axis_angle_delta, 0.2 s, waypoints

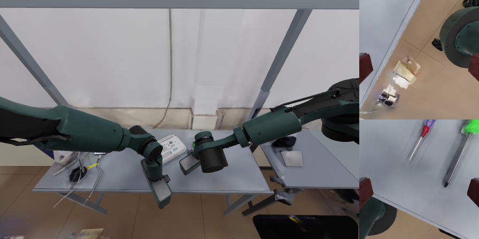R 567 -79 94, 17 -2 -98, 54 -84 12, 86. L 456 91 97, -6 9 -99, -84 -55 -1, 86. Base. Head 0 44. Camera 301 -1 649, 72 0 -69, 0 -100 0

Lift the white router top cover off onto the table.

right rotation: -0.09 0.02 1.00 0.1
left position: 0.0 0.0 0.0
base: 1.0 0.2 0.0
head: 0.0 0.1
